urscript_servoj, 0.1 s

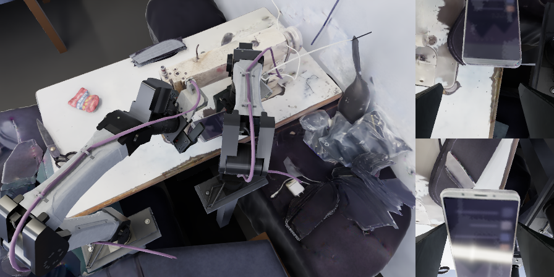R joints -31 71 57 -75 -1 52, 162 -251 122, 3 1 -100, -99 -13 -3, 77. L joints -58 72 61 -35 15 19, 153 -110 188, 15 -71 -69, -99 -15 -6, 86. Camera -203 -9 857, 40 -19 -90, -44 -90 -1
servoj([-0.5472, 1.2450, 0.9943, -1.3015, -0.0221, 0.8996]) # right
rq_move(28) # right
servoj([-1.0086, 1.2538, 1.0656, -0.6025, 0.2597, 0.3304]) # left
rq_move(2) # left

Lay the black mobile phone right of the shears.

servoj([-0.5166, 1.1934, 0.9866, -1.3176, -0.0506, 0.9397]) # right
rq_move(74) # right
servoj([-1.0347, 1.2615, 1.0800, -0.6133, 0.2524, 0.3404]) # left
rq_move(1) # left
